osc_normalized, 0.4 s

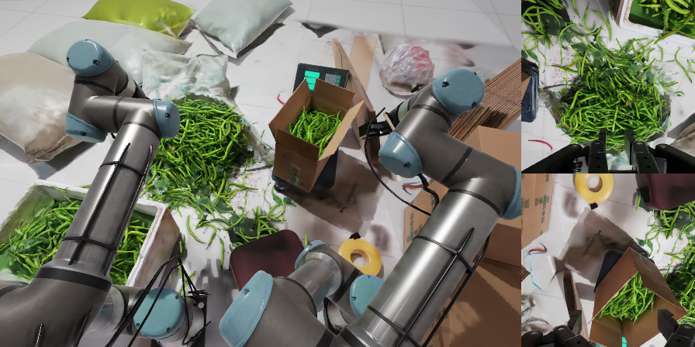R 374 -329 642, 48 0 -88, -1 100 -1, 88. L 523 329 611, 42 -2 -91, 4 100 0, 25. Camera -136 21 1228, 57 -3 -82, -5 -100 0

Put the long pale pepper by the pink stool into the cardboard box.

[0.000, 0.000, 0.000, 0.000, 0.000, 0.000, -1.00, -0.012, 0.016, 0.005, -0.001, -0.002, 0.013, 0.45]
